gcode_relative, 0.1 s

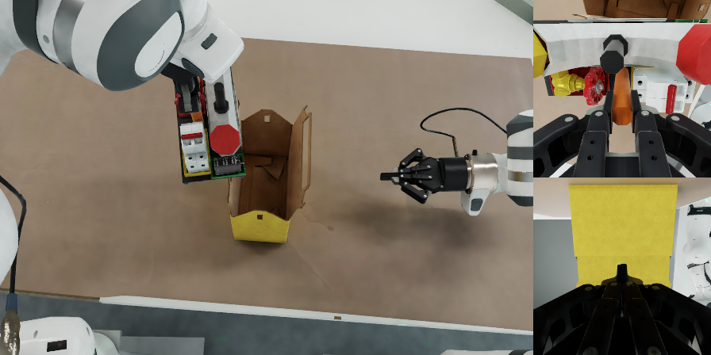R 423 -250 142, -2 98 -19, -100 -2 0, 0. L 402 141 415, 13 3 -99, -97 -21 -13, 19. Camera 8 1 965, 43 2 -90, 7 -100 2

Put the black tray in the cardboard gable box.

T2 G91 G1 X-1.4 Y-13.6 Z-0.4 A0.2 B-0.1 C-1.4 S0.0
